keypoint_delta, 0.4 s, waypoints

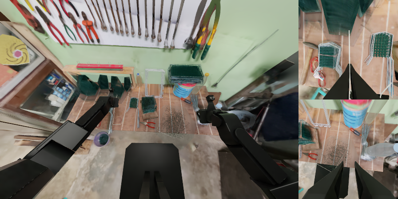R 300 499 195, -3 85 53, 100 -1 7, 29. L -274 621 324, -5 93 37, 100 5 1, 2. Base. Camera 733, -1 86 50, 100 1 0

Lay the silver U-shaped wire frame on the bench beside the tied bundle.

R500500500495500500504500500 L484543497494502495503502495 B500500500
